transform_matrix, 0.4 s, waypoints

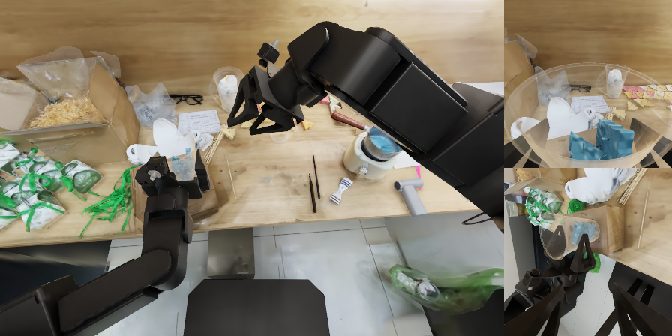R 490 41 287, -5 66 -75, 21 -72 -66, 51. L 488 186 186, 99 9 -6, 9 -100 0, 85. Base. Camera 219 28 594, 51 0 -86, 0 -100 1
right matrix: 0.977 0.206 -0.050 0.490 0.186 -0.724 0.665 0.041 0.101 -0.659 -0.746 0.287; gripper: 0.051
left matrix: 0.061 0.087 0.994 0.488 0.004 -0.996 0.087 0.186 0.998 -0.002 -0.061 0.186; gripper: 0.085
base: 0.000 0.000 0.000

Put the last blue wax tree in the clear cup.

right matrix: 0.977 0.205 -0.051 0.490 0.186 -0.723 0.665 0.041 0.100 -0.659 -0.745 0.287; gripper: 0.052
left gripper: 0.100
